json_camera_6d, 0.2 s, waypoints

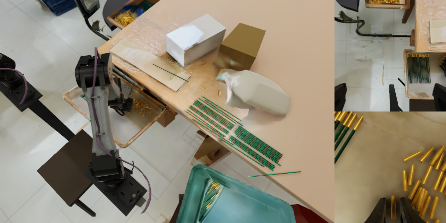R -217 -33 1112, 3 7 100, 98 20 -5, 14. L -490 -461 763, 32 8 94, 77 55 -31, 90. Camera 785, 0 -46 -89
{"right": {"position": [-0.217, -0.033, 1.112], "rotation": [0.205, -0.977, 0.065, 0.978, 0.202, -0.049], "gripper": 0.014}, "left": {"position": [-0.490, -0.461, 0.763], "rotation": [0.548, -0.828, -0.118, 0.774, 0.555, -0.306], "gripper": 0.090}}

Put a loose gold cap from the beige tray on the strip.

{"right": {"position": [-0.218, -0.032, 1.112], "rotation": [0.205, -0.977, 0.065, 0.978, 0.202, -0.048], "gripper": 0.008}, "left": {"position": [-0.489, -0.461, 0.763], "rotation": [0.547, -0.828, -0.118, 0.774, 0.555, -0.306], "gripper": 0.090}}
